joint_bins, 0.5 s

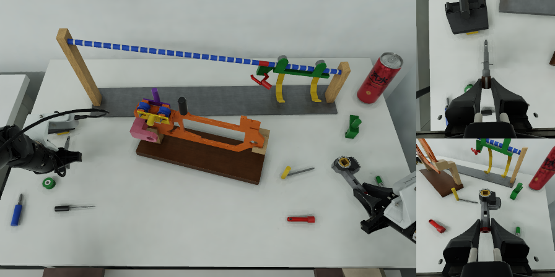R joints -61 94 -14 -99 -59 17, 233 -334 60, 74 40 -54, 48 -88 2, 18. L joints 11 91 -43 -8 31 12, 303 353 53, 30 3 -95, 8 -100 -1, 18. Camera -4 -7 705, 50 2 -87, 1 -100 -1

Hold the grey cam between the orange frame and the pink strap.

190 74 106 187 125 118 13 128 128 128 128 128 128 11
